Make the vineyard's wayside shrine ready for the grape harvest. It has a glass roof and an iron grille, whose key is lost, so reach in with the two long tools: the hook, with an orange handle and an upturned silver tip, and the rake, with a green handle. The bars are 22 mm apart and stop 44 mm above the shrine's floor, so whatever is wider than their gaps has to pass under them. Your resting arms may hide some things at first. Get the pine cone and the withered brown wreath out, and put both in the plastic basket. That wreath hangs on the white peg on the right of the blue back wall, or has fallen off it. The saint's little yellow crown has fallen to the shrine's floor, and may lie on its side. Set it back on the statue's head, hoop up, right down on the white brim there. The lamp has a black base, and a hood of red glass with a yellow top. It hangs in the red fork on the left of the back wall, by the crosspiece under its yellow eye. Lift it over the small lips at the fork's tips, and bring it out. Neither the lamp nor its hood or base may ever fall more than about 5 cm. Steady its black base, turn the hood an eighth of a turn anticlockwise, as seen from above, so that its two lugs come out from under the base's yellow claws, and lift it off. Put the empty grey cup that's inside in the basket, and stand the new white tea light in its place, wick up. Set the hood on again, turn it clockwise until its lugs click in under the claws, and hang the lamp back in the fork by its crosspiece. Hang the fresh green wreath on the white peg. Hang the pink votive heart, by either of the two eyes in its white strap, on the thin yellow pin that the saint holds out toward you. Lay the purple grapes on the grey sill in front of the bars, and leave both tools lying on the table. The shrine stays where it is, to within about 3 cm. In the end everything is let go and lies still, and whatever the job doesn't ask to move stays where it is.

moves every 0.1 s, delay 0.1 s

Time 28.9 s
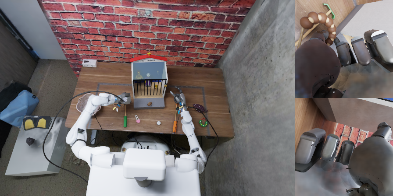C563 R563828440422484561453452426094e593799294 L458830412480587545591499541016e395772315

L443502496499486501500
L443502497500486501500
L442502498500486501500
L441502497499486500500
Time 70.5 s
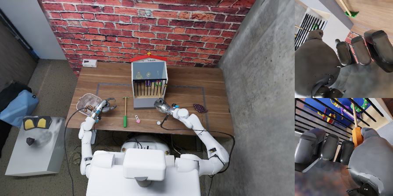C563 R534812408498545589600500503025e619777292 L440829406588540524474500596038e415801278

hold
hold
hold
hold
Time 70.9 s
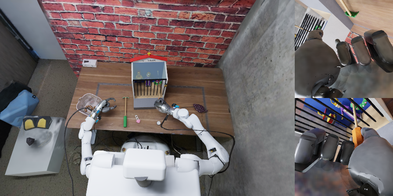C563 R534812408498545589600500503025e619777292 L440829406588540524474500596038e415801278

hold
hold
hold
hold
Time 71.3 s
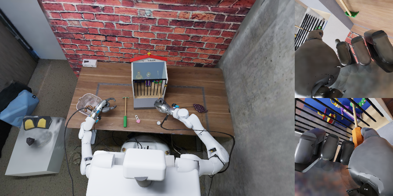C563 R534812408498545589600500503025e619777292 L440829406588540524474500596038e415801278

hold
hold
hold
hold
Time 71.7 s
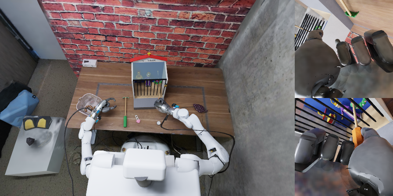C563 R534812408498545589600500503025e619777292 L440829406588540524474500596038e415801278

hold
hold
hold
hold
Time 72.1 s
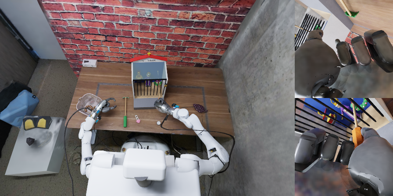C563 R534812408498545589600500503025e619777292 L440829406588540524474500596038e415801278

hold
hold
hold
hold
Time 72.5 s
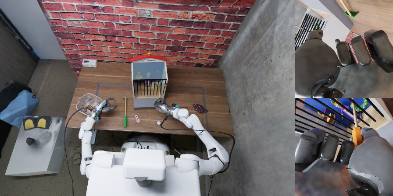C563 R534812408498545589600500503025e619777292 L440829406588540524474500596038e415801278

hold
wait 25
R500487500
R500474500501501500490
R500463504
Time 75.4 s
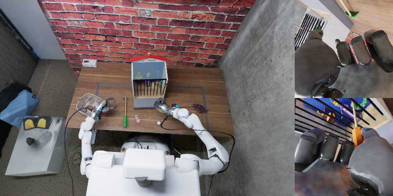C563 R534811407498546589600500503025e620776293 L440829406588540524474500596038e415801278

R501463506
R500475514
R500486521502499500490
R500496522
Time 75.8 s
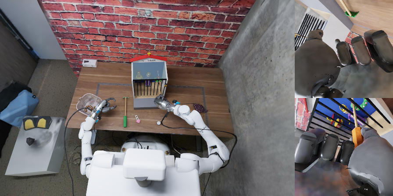C563 R533800410498545589600500502025e619774297 L440829406588540524474500596038e415801278

R500499522
R498500522501498500490
R499501521501497500490
R501506516500495499490
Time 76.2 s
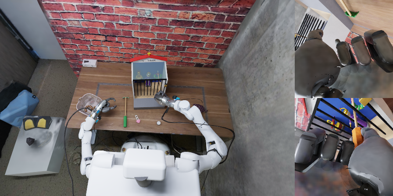C563 R533800418496544590600500505025e618774303 L440829406588540524474500596038e415801278

R502509511500492500490e503490508
R503513506500495500490
R505517503
R501518500
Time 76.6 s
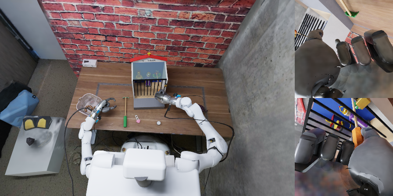C563 R534803422489544589599500512025e618772306 L440829406588540524474500596038e415801278

R501519499
R500518497500503500490
R498517495500507500490
R498512484500507500490
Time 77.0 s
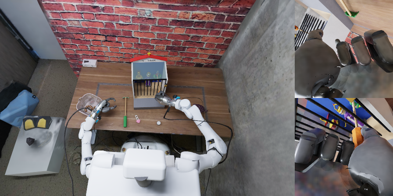C563 R534810422492544590600499509025e617774303 L440829406588540524474500596038e415801278

R499507473500505500490
R502504467
R504505464
R504505464
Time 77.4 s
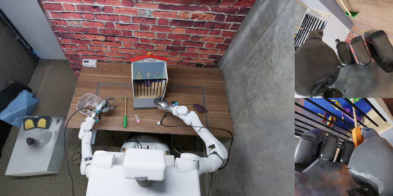C563 R533813412498544590600500503025e619776296 L440829406588540524474500596038e415801278

R504504464500501500490
R503503477e511488485
R502502491e506491496
R502500500
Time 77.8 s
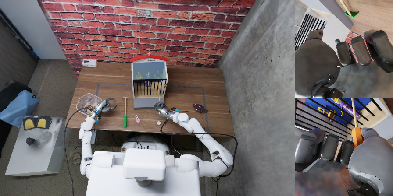C563 R534814401498544590600500502025e623772287 L440829406588540524474500596038e415801278

hold
hold
hold
hold
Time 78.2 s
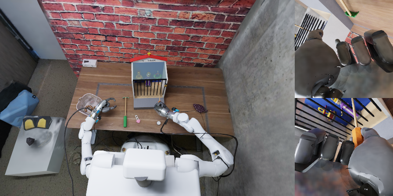C563 R534814401498544590600500502025e624771287 L440829406588540524474500596038e415801278

hold
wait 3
R502498479 L519507491501506517500
R505496458499500500490 L537514481501513534500
R505496445 L548510476503517539508
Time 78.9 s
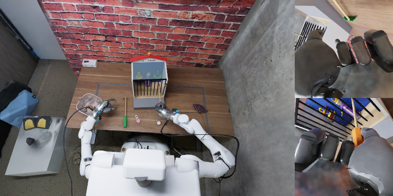C563 R535813397499543590600500501025e625768284 L443832403581555520479496598038e413801276

R505497445 L549509475503517539508
R503492448496499499490e506486459 L551511475502516538507
R501487450493499499490e499505458 L553511475502516537500
R501475458493500500490 L552512477502516534505e494497503
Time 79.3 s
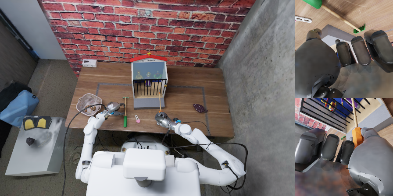C563 R535810376498547588600499503025e630758271 L460839394542590509505487599045e410798270

R500470462492500499490 L551511479501515531500e496499512
R499468465492500499490 L549514480501514529500
R499466467493500499490e501499498 L551513482502514527500
R501478482497500499490 L552515482501513526500
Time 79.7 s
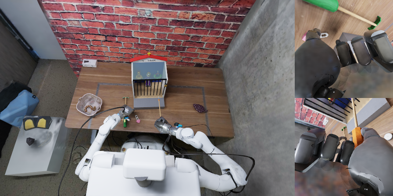C563 R534802362498557582600500503025e630758263 L473845386503600508526492596048e410798273

R502489498 L553515482501513525500
R503498503 L539506489500509514500
L522499495500505503500
L503498502
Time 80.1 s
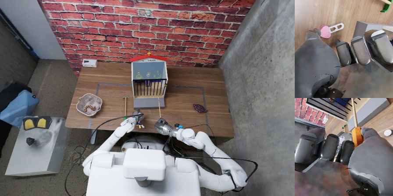C563 R533796357498560580600499503025e630759263 L489851379472595512542501591048e418803282

hold
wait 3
L500511501
L501523501
L500527498
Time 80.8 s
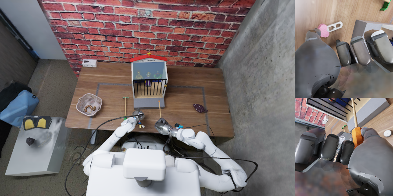C563 R534796357498560580600499503025e630759263 L489853380472595514542499591048e418803283

L501525496
L501513497500499500495
L501506498500499499495
L502501498499500499489
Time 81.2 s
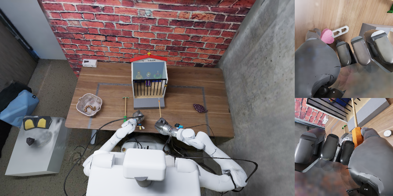C563 R534796357498560580600499503025e630759263 L489860380471595513542500591048e419803281

L501500498499500500489
L500500499500500500489
L501500500500500499489
L501500500500500500489
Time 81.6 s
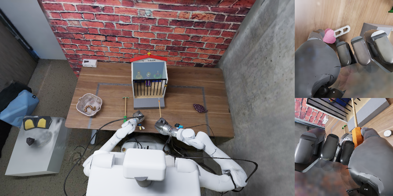C563 R534796357498560580600499503025e630759263 L489861380472595513542500591031e419803281

L500500500500500500489
L500500500500500500495
L501500500500500500495
L500500500500500500495
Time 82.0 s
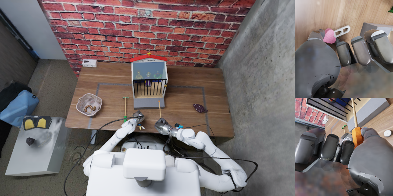C563 R534796357498560580600499503025e630759263 L489861380472595513542500591030e419803281

L500500500500500500505
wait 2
L500482500
L500465501502501500500
L497452512518504502500
L492451519533507505500
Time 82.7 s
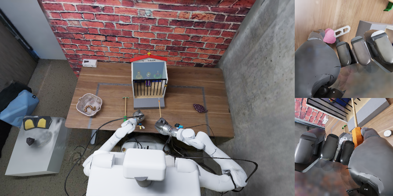C563 R534796357498560580600499503025e630759263 L489852381472594518542495590030e417802280

L494461513539510506500
L496469509541512506500
L499474509542512507500
L501478512542511508500
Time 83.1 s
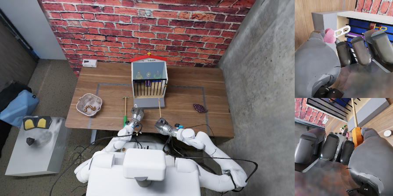C563 R534796357498560580600499503025e630758263 L487831392473564572555449566030e410798269

R487496490499501500490 L510479515542510507500
R475492481 L515477520543509506500
R466491473498500500490 L521474524542509506500
R467492474 L523471528542509507500
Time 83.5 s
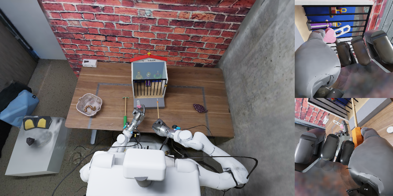C563 R528794353500561580600500500024e631754268 L492819397484506599566426515030e418802272

R467493475498500499490e501448549 L514482521525505504500
R473495479499499500490e499467545 L507491513511501502500e520503528
R482497486500500498490 L502498505
R478496492
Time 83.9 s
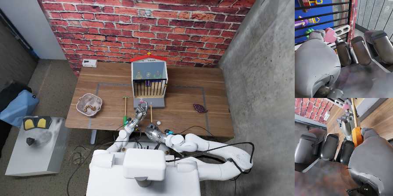C563 R516791345500562578600500500024e632743284 L497813403490477597568428490030e431806287

R469495493499501498490e446607586
R456494493e431602590
R448496492500493499490e426577583 Le506502494
R450498496501492499490e432549566 Le507502493
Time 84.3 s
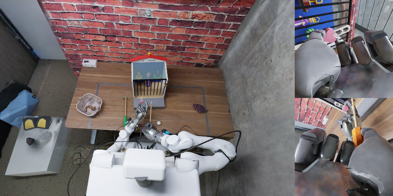C563 R511791347505563577600500493024e623765301 L497813403490476597568428489030e432807287

R460502501500495499490 L498501501
R482503504
R493502501
hold
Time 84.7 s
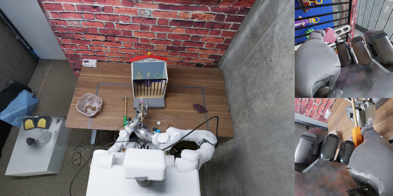C563 R498791347502563577600499499024e606777318 L497813403490477597568428490030e433807286

hold
hold
hold
hold
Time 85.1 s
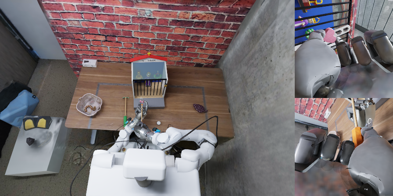C563 R498791347502563577600499499024e605777318 L497813403490477597568428490030e433807286

hold
L503500496
L505499493
L503501491
L500503491
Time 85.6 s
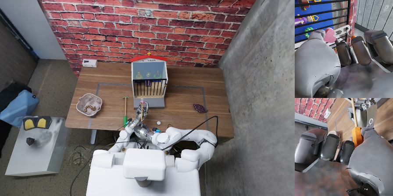C563 R498791347502563577600499499024e605777318 L499813401490476597569428489030e434807285

Re505493501 L499504491
Re506492502 L500504491e507502489
R501498505 L499502495e508502490
R500497508 L498502499
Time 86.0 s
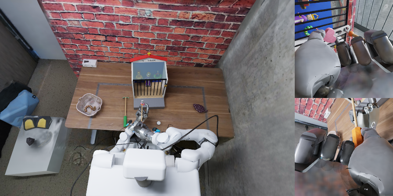C563 R498791348502563577600499499024e606775319 L499814398491476597569428489030e434808282

R500494510
R501493509
R500495505
R500497503
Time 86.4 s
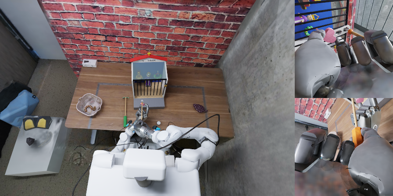C563 R498790350502563577600499499024e606773321 L499814398490476597568428489030e436808281

hold
hold
hold
hold
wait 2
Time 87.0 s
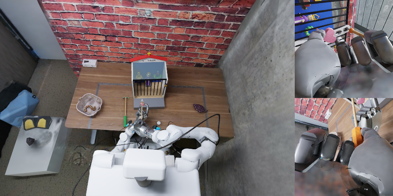C563 R498789351502563578600499499024e607773321 L499814398490477597568428490030e436808281

hold
hold
L500500500500500500525
L500500500500500500525
L500500500500500500514
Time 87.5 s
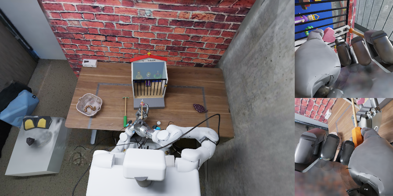C563 R498789351502563577600499499024e607773321 L499814398490477597568428490042e436808281

hold
hold
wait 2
L501504489
L503508478
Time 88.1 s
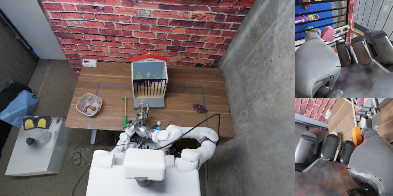C563 R498789351502563577600499499024e607773321 L498814397490476597568428489048e435808280

L490511476491502491500
L476511481483505481500
L466506485478509474500
L463503489475511470500e448479470
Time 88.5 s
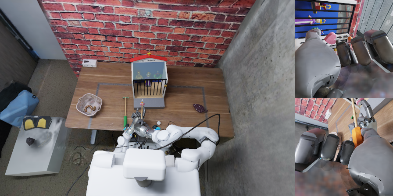C563 R498789351502563577600499499024e607772321 L490818392490495599553415502048e428806272

R503498505e510489500 L460499492475511469500e445472473
R506496510501499500490e515484498 L458498493475511469500
R513505514503499500490 L459499497475511469500
R517515514503499500490 L461499500474511469500
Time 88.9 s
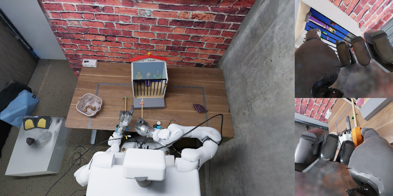C563 R499789353500563578600499500024e611769319 L472821392510535593513407534048e408795264

R520522512503499499490 L464500505475511470500
R520522511503498500490 L466501508475510470500
R518524511 L468503513475510470495
R517525512502499499490e517496466 L469505515475510470495e484483515
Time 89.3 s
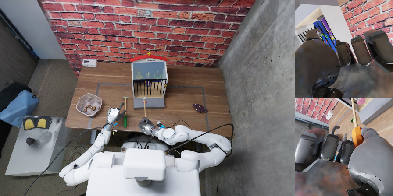C563 R506796358497559581600500503024e621766305 L458823395544557570480431569048e392782265

R511528514e508505474 L466508517474510471492e489490521
R508531516501500500490 L464507519475509470494
R503531516501501500490 L464507521475509470495
R499532515501501500490 L466509521474509470500
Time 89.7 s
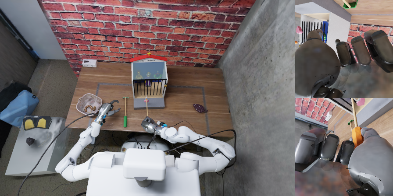C563 R510806364497556583600499504024e624766296 L446827401577551538470477592040e388778274

R494532514 L479506514486505484500
R494532514500501500490 L492501508497501497500
R494531515501501500490 L502499501
R494531515501501501490 L502500499
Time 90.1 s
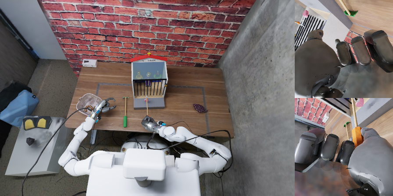C563 R509818371498554584600498503024e621773294 L439829406588541525472500596038e390780283

R496520508 L502500499
R498508501 L502500499
R497500499
R498499499
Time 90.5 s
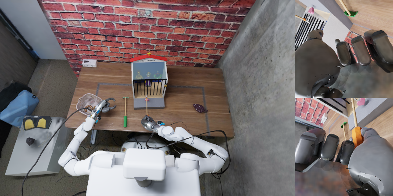C563 R508824374499553585600499502024e619777293 L439829405588541525473500596038e390780283

hold
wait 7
R499501508
R498503516
R499503520
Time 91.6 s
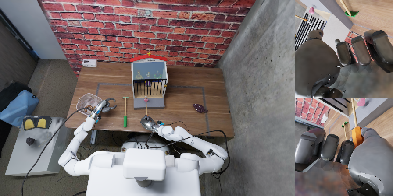C563 R507824376498554584600500503024e618777294 L440829405588541525473500596038e390780283

R499502519
R499501517
R499500517
R499500516
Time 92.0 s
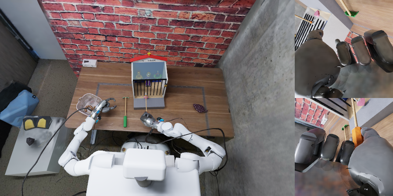C563 R507825382498554584600500503024e616779298 L440829405588541525473500596038e390780283

R499500516
R499500516
R500500517
R499493518501500500490
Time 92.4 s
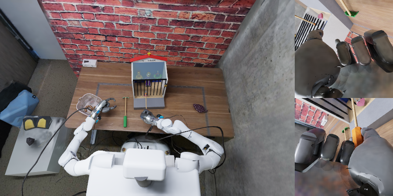C563 R506825388498554584600500503024e614780301 L440829405588541525473500596038e390780283

R499486519503500500490
R499481519504500500490
R499479520505501500490
R500479519506501501490
